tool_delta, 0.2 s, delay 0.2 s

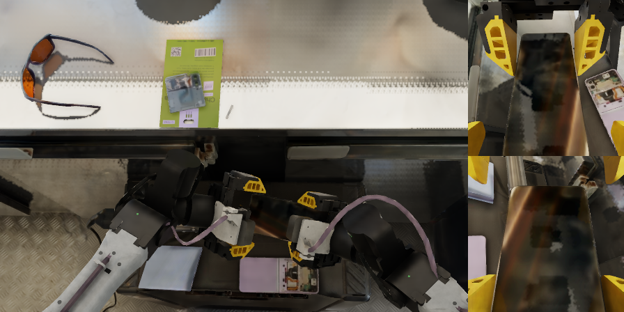R 57 943 192, -72 55 42, 23 -38 90, 74. L -28 912 200, 86 52 0, -23 38 -90, 94. Camera 1111, -7 94 33, 100 7 0

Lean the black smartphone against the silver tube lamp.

R498500500500499500489 L499498509500500500500
